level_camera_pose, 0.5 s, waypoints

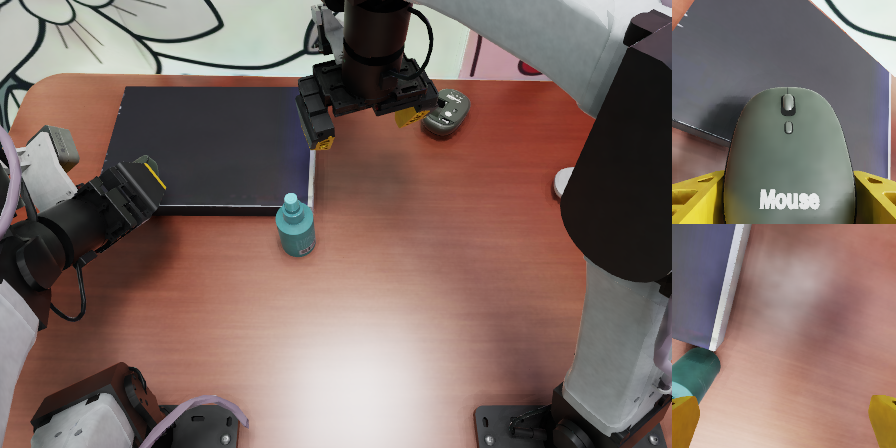R 28 441 355, -3 100 6, 94 1 33, 87. L -245 477 285, 20 62 76, 80 -55 23, 57. Camera 581, -1 89 46, 100 1 0
R507610339497600506594501533087 L439619321520562576580445523057

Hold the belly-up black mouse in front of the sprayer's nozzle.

R518614351500600508600500501088 L433621321517565574594467507052
